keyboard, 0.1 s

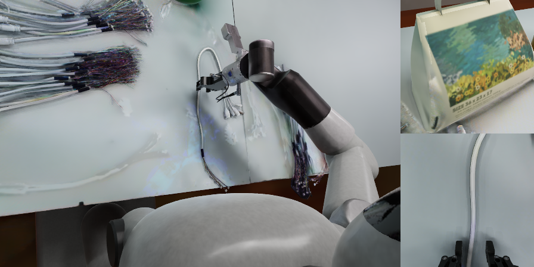R 404 663 283, 0 100 7, 100 -1 2, 30. L -167 543 402, 14 58 80, 98 2 -19, 69. Camera 701, 50 85 17, 86 -51 0

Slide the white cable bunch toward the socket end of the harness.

R> d2 f1 w1 x2
